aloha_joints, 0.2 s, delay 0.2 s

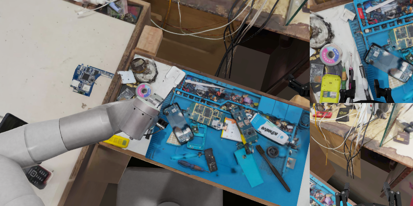R joints -4 15 23 -116 -12 55 51, 459 -336 157, 79 21 -58, 27 -96 1, 70. L joints -56 41 77 -115 -131 48 74, 346 79 60, 22 -14 -97, -52 -85 0, 39. Camera 155 71 985, 25 1 -97, 4 -100 0
[-0.973, 0.714, 1.350, -2.004, -2.283, 0.842, 1.283, 0.56, -0.076, 0.261, 0.401, -2.031, -0.207, 0.954, 0.882, 1.00]

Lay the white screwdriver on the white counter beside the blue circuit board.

[-1.025, 0.684, 1.481, -1.952, -2.273, 0.623, 1.262, 0.29, -0.076, 0.261, 0.401, -2.031, -0.207, 0.954, 0.882, 1.00]
